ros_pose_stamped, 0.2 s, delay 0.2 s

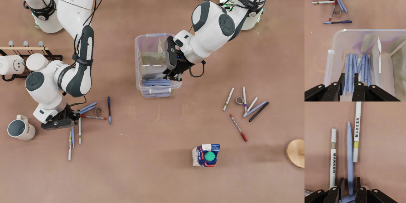R 573 -359 13, 15 3 -99, 15 -99 0, 26. L 412 86 178, 3 -50 -87, -100 -6 0, 20. Camera 860 38 1059, -35 -1 -94, 1 100 -2
right_pose: {position: {x: 0.5729, y: -0.3585, z: 0.0134}, orientation: {x: -0.994, y: -0.077, z: -0.077, w: 0.008}}
right_gripper: {position: 0.0256}
left_pose: {position: {x: 0.4124, y: 0.0860, z: 0.1783}, orientation: {x: 0.704, y: -0.661, z: 0.189, w: 0.176}}
left_gripper: {position: 0.0203}

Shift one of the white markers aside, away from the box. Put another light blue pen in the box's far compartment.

right_pose: {position: {x: 0.5750, y: -0.3586, z: 0.0122}, orientation: {x: -0.993, y: -0.085, z: -0.085, w: 0.007}}
right_gripper: {position: 0.0000}
left_pose: {position: {x: 0.4184, y: 0.2403, z: 0.1926}, orientation: {x: 0.750, y: -0.625, z: 0.165, w: 0.140}}
left_gripper: {position: 0.0257}
